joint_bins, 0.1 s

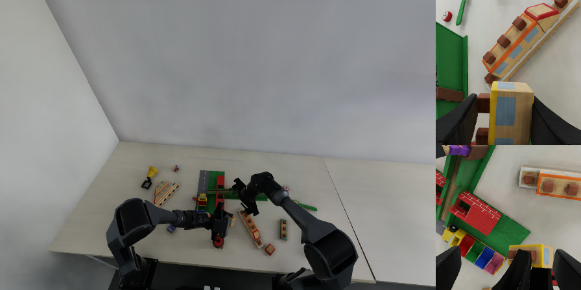R joints 31 91 -67 10 60 81, 269 -97 176, 9 23 -97, -82 -53 -20, 81. L joints -52 105 -38 28 -25 26, 215 -57 96, 37 -72 -59, -78 11 -62, 42. Camera -93 -7 906, 69 4 -72, 10 -99 3

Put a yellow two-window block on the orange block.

128 128 128 128 128 128 209 130 132 127 130 120 142 0
